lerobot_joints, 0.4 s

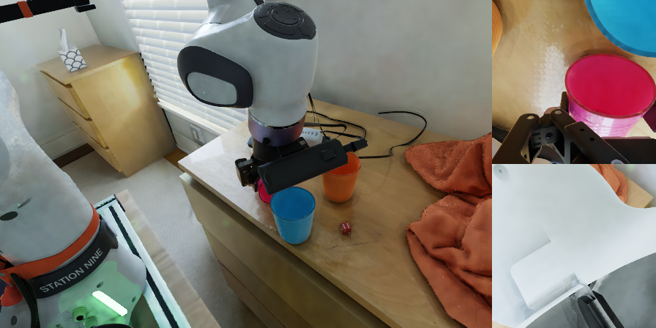R joints -1 3 -7 -160 54 156 -133, 354 -33 40, 8 30 -95, -96 29 1, 71. Camera 98 -380 438, 40 67 -62, 78 -61 -16
{"j1.pos": -1.2, "j2.pos": 3.4, "j3.pos": -6.8, "j4.pos": -159.7, "j5.pos": 53.6, "j6.pos": 156.3, "j7.pos": -132.7, "grip.pos": 80}

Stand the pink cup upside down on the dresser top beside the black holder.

{"j1.pos": 4.2, "j2.pos": 4.4, "j3.pos": -7.7, "j4.pos": -160.5, "j5.pos": 32.5, "j6.pos": 164.5, "j7.pos": -108.7, "grip.pos": 100}
